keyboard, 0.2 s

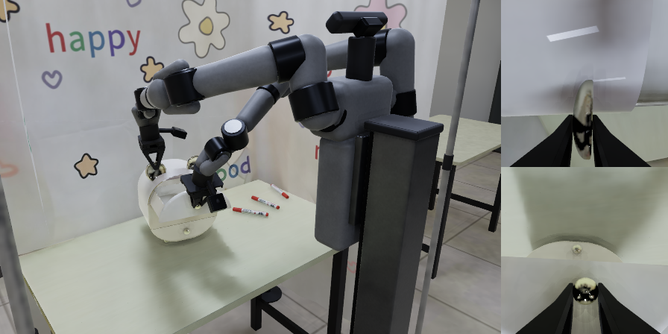R -149 494 1058, -22 91 35, -84 0 -54, 21. L -297 437 1212, 7 100 4, 38 1 -92, 16. Camera 694, 0 34 94, 100 0 0

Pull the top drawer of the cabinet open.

R> d2 s4 x8 L> x12
